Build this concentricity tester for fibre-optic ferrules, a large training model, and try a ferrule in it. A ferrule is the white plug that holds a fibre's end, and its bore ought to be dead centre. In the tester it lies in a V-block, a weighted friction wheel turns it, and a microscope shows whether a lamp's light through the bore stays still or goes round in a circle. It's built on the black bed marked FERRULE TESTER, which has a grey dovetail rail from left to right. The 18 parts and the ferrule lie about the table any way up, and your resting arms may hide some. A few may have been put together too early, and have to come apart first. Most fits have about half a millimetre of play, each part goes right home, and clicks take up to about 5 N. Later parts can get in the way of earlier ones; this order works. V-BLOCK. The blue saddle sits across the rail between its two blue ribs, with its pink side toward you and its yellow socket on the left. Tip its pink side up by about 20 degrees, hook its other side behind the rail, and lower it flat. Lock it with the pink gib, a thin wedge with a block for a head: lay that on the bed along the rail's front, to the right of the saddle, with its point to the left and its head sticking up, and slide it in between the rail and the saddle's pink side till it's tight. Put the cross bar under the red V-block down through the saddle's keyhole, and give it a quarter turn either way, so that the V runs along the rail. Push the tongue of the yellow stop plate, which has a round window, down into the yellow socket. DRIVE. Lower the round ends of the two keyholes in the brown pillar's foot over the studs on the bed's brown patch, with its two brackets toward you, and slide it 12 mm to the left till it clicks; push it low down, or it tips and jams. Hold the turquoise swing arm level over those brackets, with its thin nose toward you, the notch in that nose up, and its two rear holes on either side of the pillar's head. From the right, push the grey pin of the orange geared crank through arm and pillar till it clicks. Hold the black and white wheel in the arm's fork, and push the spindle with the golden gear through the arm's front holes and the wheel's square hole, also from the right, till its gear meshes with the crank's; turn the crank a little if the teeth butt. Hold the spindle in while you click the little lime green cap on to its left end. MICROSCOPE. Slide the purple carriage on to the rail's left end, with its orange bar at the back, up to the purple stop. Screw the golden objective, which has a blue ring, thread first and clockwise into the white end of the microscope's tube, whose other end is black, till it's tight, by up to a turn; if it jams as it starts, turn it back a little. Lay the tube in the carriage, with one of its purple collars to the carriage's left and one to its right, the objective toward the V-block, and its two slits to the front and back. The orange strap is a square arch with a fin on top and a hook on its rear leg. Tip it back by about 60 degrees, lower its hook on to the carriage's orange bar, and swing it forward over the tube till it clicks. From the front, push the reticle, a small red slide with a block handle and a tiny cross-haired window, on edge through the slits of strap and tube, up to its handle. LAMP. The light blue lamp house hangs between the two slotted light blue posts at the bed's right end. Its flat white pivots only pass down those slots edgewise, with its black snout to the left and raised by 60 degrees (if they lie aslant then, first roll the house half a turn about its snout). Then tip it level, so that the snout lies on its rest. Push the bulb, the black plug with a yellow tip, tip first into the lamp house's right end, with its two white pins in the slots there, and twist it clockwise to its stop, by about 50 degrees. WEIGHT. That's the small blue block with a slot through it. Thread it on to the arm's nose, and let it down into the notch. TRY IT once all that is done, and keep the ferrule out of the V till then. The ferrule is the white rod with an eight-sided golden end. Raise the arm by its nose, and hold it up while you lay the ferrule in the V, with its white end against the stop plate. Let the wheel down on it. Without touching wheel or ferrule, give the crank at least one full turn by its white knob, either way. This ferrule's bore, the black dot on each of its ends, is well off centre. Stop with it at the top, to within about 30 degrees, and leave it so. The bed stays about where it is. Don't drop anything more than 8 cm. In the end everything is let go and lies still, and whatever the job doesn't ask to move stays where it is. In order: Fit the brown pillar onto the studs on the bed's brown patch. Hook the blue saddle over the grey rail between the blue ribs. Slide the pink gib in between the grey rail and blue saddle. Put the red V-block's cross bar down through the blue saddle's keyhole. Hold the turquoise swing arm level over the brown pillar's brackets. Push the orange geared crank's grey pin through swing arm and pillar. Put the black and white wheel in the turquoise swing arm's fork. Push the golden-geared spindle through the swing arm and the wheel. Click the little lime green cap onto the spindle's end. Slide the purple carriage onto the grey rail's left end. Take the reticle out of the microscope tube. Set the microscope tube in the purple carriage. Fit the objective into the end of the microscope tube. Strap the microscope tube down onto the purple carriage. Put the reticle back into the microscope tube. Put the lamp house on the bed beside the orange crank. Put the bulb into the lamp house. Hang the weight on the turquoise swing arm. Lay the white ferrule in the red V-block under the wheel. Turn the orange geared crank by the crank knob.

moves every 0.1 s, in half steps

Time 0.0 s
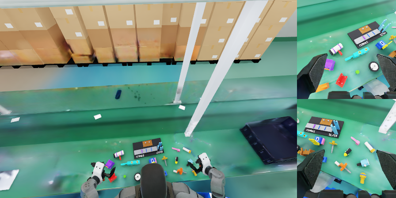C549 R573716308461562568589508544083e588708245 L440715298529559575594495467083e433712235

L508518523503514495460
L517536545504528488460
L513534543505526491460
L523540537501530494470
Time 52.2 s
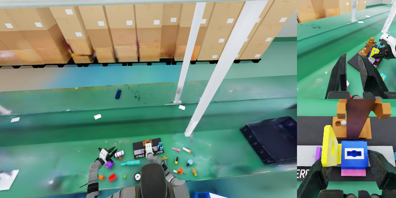C549 R498776344487571569598499520053e538745284 L442727328558523578581499441017e429715248

R501502498500500500511
R501502498500500500509
hold
hold
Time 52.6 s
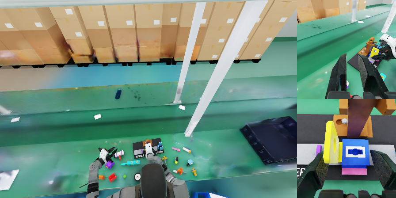C549 R498776344486571569598499520063e538745283 L442727328558523578581499441017e429715248

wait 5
R502490492
R503482481
R504476472
R502474471
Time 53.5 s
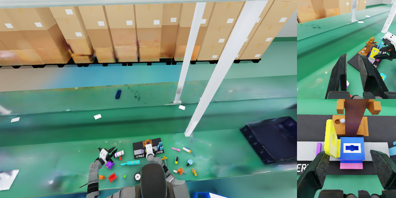C549 R500773341487571570598498520063e538746281 L442727328558523578581499441017e429715248

R494474474
R488478475
R496488482496500503500
R505498487494500503500
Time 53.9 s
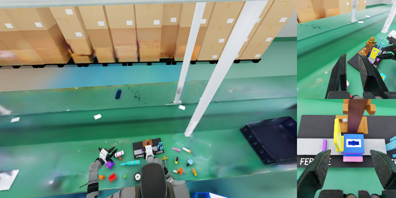C549 R499770338487571570598499519063e538747279 L442727328558523578581499441017e429715248

R518504492493502505471
R527506492493502505471
R534504491493502505482
R532500492493500505500
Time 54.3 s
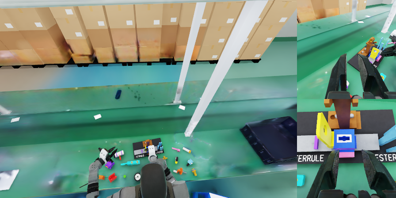C549 R505771337487573567598502517035e540747278 L442727328558523578581499441017e429715248

R532500492494500506500
R533500493495502504500
R534498491495500504500
R534496491
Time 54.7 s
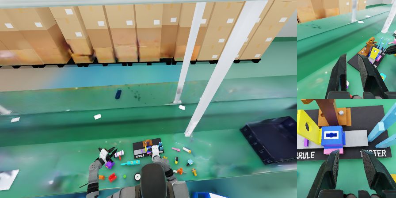C549 R511770336487574566599504516034e544748276 L442727328558523578581499441017e429715248

R546494491496500503500
R558492490
R568484491
R574480492497498501500
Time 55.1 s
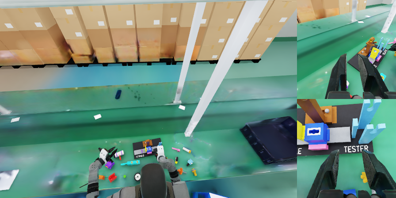C549 R522768335487575565599504515034e550748275 L442727328558523578581499441017e429715248

R566480495
R567480498e558484506
R572478502496502500500e569478510
R573474503495504502500
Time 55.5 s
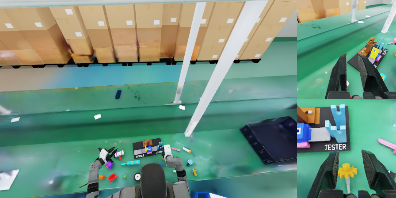C549 R535764335489575565599502515034e560745276 L442727328558523578581499441017e429715248

R566486508486514513500
R574496515482524517500
R568516514476534519500e541474508
R562530508475538516500e532480504
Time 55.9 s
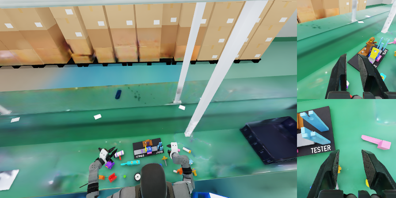C549 R547764338492581559600509500034e567742278 L442727328558523578581499441017e429715248

R557542499475538509500
R553546494478534504500
R549536493482526499500
R550520500490520493500
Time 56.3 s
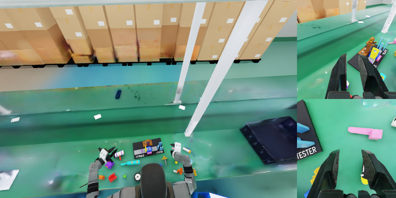C549 R554771337498587549598512483034e569741277 L442727328558523578581499441017e429715248

R548508503497514489500
R547502505499512488500
R541498504500510491500
R535500503499508493500
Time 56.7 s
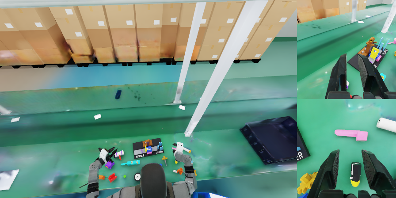C549 R560772337507587549597505477034e570740277 L442727328558523578581499441017e429715248

R530500503499508493500
R528500504501506494500
R526498503500506496500
R526498503500506496500
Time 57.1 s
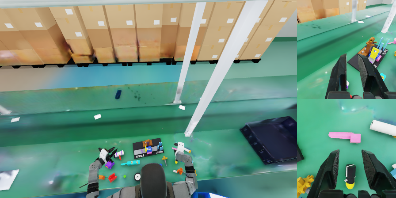C549 R563772338511587549597502476034e570739277 L442727328558523578581499441017e429715248

R524498502500506496500
R521498502500506496500
R517498502
R513498500
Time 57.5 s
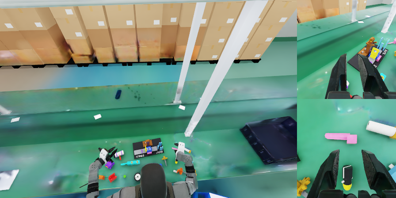C549 R564772338513587548597500474034e571739277 L442727328558523578581499441017e429715248

R511498501
R511496501
R511496501
R509498500
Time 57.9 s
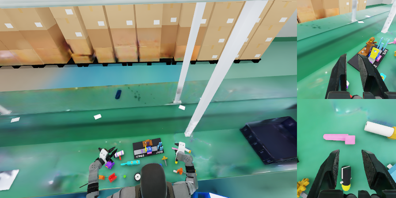C549 R565772338514586548596500473034e571739277 L442727328558523578581499441017e429715248

R504498500
hold
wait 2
R501514507
R500526516503498499500
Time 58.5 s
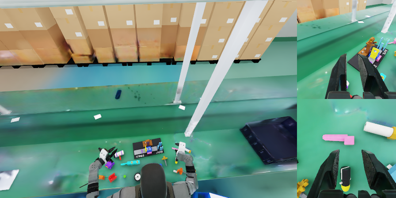C549 R566773338514586548596500473034e571739277 L442727328558523578581499441017e429715248

R501524514
R498522512
R498520512
R498522512
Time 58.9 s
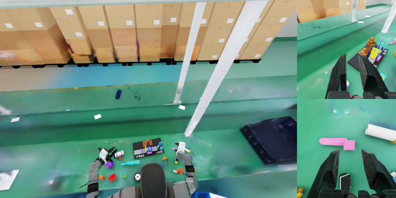C549 R567776341514586549596499473034e571739278 L442727328558523578581499441017e429715248

R498514508
R498512508
R498510508
R498512508
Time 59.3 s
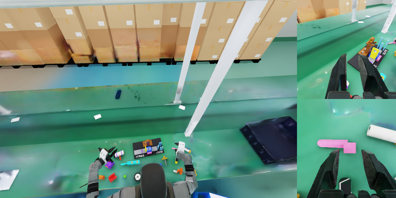C549 R567779342514586549596500473034e570739279 L442727328558523578581499441017e429715248

R498512508
R500512509
R498510508
R500504504502500501466
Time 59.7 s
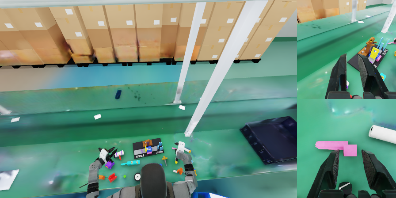C549 R567781343514586549596500473028e570739279 L442727328558523578581499441017e429715248

R498500504502500501466
R496500503502498501480
R499500502500498500481
R499500502500500500481
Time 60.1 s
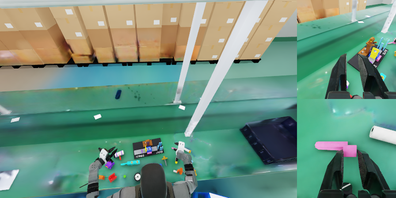C549 R567781343513586549596500474020e570739279 L442727328558523578581499441017e429715248

R500500500500500500481
hold
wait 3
Re522482501
Re544460503
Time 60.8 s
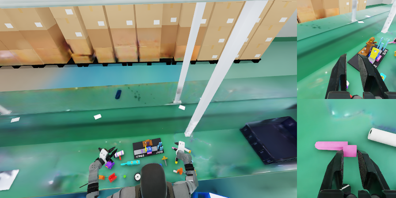C549 R568780344514585550597499474020e572737280 L442727328558523578581499441017e429715248

R496502498e554442509
R491508495e541446513
R495506497
R506506494
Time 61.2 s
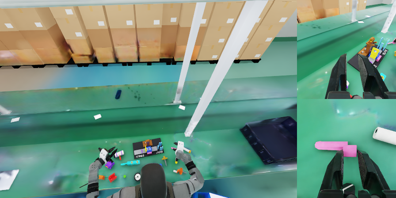C549 R565781344512586550597500475020e578731281 L442727328558523578581499441017e429715248

R515500497
R517498498
R511500497
R505500498
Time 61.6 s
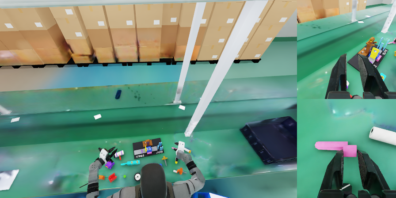C549 R567781343514586549597500474020e579729281 L442727328558523578581499441017e429715248

hold
hold
hold
hold
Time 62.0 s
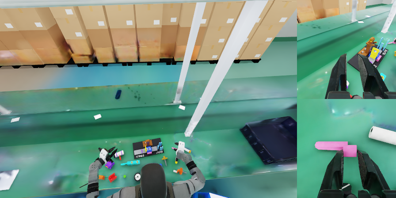C549 R567781343514586549596499474020e579729281 L442727328558523578581499441017e429715248

R500486500
R498472499
R490450497501498503490
R482438495501496503490
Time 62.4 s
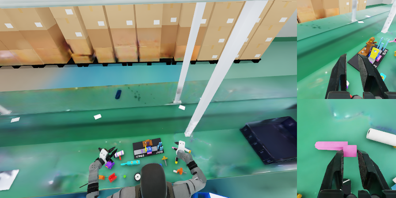C549 R567776343514586549597500474020e580728281 L442727328558523578581499441017e429715248

R461430479501484503490e507498490
R443428463500472500490e499512486
R449438459503464490490
R464450462506462480490
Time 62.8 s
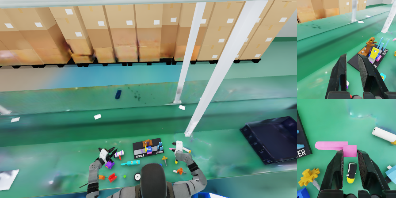C549 R559765337508586551599497489020e580728279 L442727328558523578581499441017e429715248

R453474470506468480490
R432490475504472484490
R429498480501478489490
R426506485497482496490
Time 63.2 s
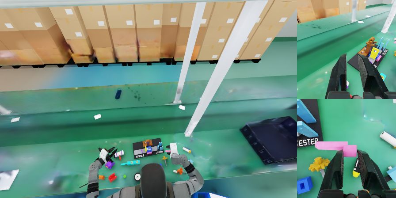C549 R549762334507583556599488504020e577732281 L442727328558523578581499441017e429715248

R421510491495486504490
R417510494494488508490e462520529
R422516490488488509490
R425522487487486511490
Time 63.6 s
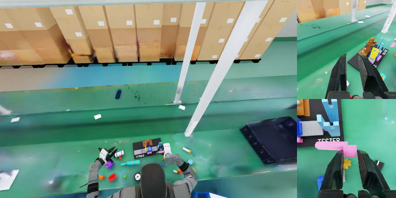C549 R534764333498584554599494512020e570736285 L442727328558523578581499441017e429715248

R440520488488488509490e464518512
R456518497491490504490
R456520501494492503490
R465518502496492503490
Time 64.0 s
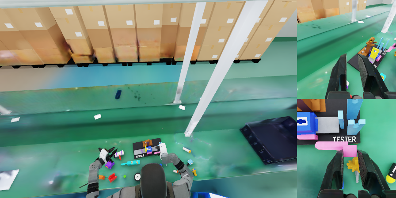C549 R527767333493587549599499517020e565738288 L442727328558523578581499441017e429715248

R477518506
R484518509502496496490e494496511
R485512508e495496509
R489514508
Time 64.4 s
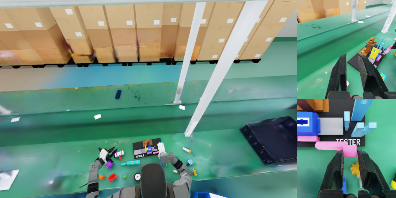C549 R525769334493587549598497518020e563737289 L442727328558523578581499441017e429715248

R489514508
R491510509
R491508509
R491508509
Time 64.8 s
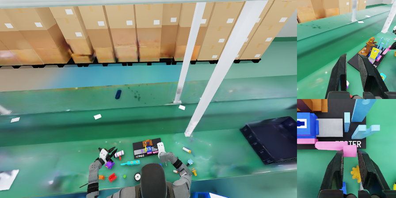C549 R524771336494587549598497518020e563737290 L442727328558523578581499441017e429715248

R491510509
R491510509
R493508510
R493504505
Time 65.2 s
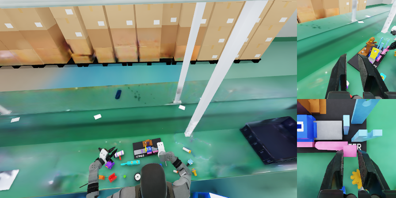C549 R524773338494587549598497518020e562737290 L442727328558523578581499441017e429715248

R493502501e490508497
R491500500e491508495
R493500501
hold
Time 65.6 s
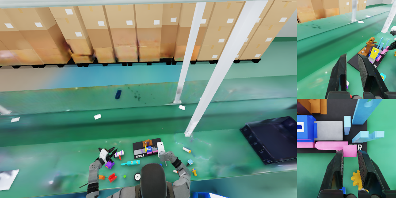C549 R524773338493587549598497519020e561738290 L442727328558523578581499441017e429715248

R494500499
R495500497
R496500498
hold
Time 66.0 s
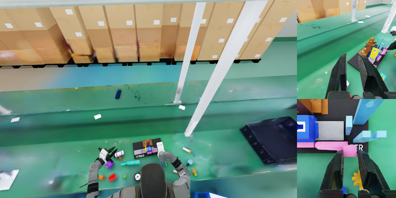C549 R523773338493587549598497519020e561738290 L442727328558523578581499441017e429715248

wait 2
R498510499502498501490
R499520502
R499520502
R501520503502502501490
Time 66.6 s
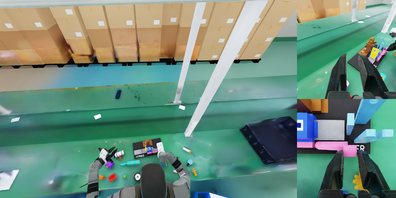C549 R523775338492586550598498520020e561739289 L442727328558523578581499441017e429715248

R500520500
R500518500
R499516502502500501490
R498512504
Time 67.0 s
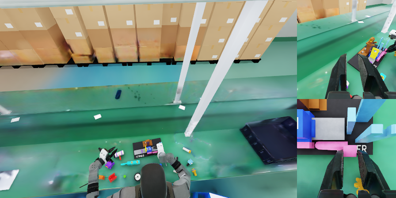C549 R523778338491586551598498519020e561739288 L442727328558523578581499441017e429715248

R496506507
R496504512
R498504508
R498504504
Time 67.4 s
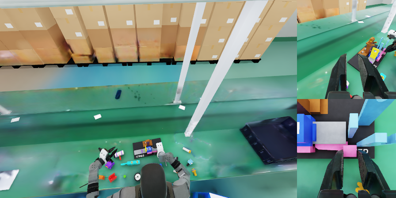C549 R522778340491585551598499519020e560739289 L442727328558523578581499441017e429715248

R500504500
R500504500
R501504498
R503504499
R503504499
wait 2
R501504498496500498490
R501504498
R501504498
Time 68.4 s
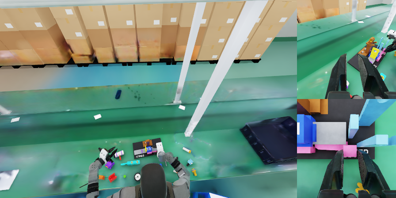C549 R522778340491586551598499520020e560739290 L442727328558523578581499441017e429715248

R501504498
R498504499
R496504498
R493504496
R488504496
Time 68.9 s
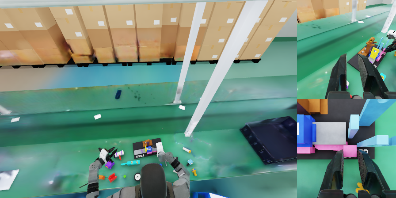C549 R522778340492586551598498519020e560739290 L442727328558523578581499441017e429715248

R487504495
R485504494
R480504494
R476504494
